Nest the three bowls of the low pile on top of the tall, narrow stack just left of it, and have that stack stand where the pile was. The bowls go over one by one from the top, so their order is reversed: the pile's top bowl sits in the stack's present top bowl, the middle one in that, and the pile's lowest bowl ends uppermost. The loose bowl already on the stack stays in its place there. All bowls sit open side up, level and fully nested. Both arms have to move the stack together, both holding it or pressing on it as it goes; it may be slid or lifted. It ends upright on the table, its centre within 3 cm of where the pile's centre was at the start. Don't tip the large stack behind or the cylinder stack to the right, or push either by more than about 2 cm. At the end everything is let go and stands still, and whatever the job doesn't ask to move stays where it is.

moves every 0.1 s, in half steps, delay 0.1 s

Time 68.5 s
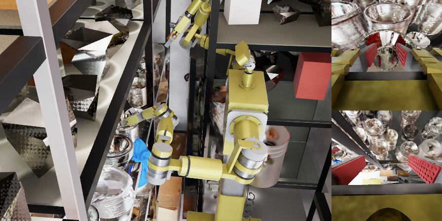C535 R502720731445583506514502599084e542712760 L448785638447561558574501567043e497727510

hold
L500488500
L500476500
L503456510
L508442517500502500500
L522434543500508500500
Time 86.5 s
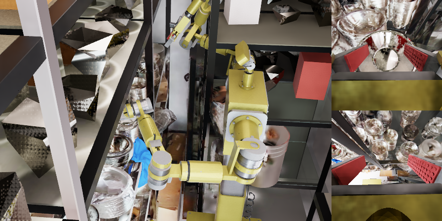C535 R502720731445583506514502599084e542712760 L450780639485564576598501519075e496734505

L502504500500500500507
L500504500500500500507
L500506500500500500507
L500506500500500500507
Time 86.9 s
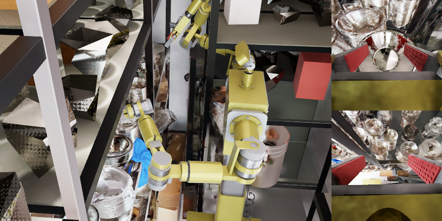C535 R502720731445583506514502599084e542712760 L450781639485564576598500519075e496735505

L500504500500500500507
L500504500500500500507
L500504500500500500507
L500506500500500500507
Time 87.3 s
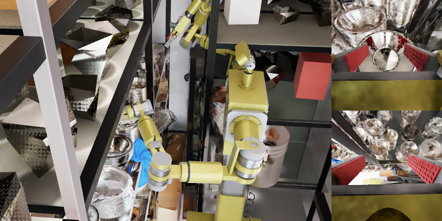C535 R502720731445583506514502599084e542712760 L450782639485564576598500519076e496735505

L500504500500500500507
L500502500500500500507
L500500500500500500507
L500500500500500500507
L500500500500500500507
L500502500500500500507
L500504500500500500507
L500504500500500500507
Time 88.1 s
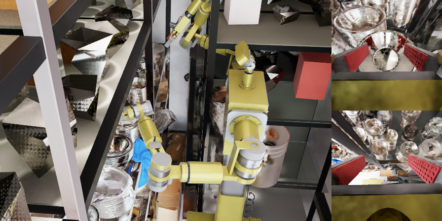C535 R502720731445583506514502599084e542712760 L450782639485564576598500519076e496736505

L500506500500500500507
L500506500500500500507
L500506500500500500507
L500506500500500500507
